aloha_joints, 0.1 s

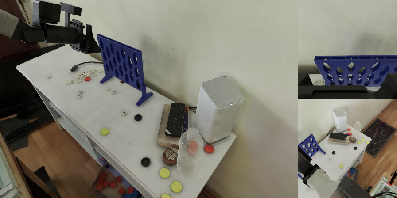R joints 5 107 59 24 2 0, 508 37 238, 91 5 -41, 6 -100 1, 48. Camera 206 -599 585, 49 54 -69, 71 -70 -5
[0.081, 1.868, 1.029, 0.414, 0.028, -0.002, 0.65]

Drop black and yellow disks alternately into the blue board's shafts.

[0.031, 1.832, 1.032, 0.283, -0.021, -0.041, 0.65]
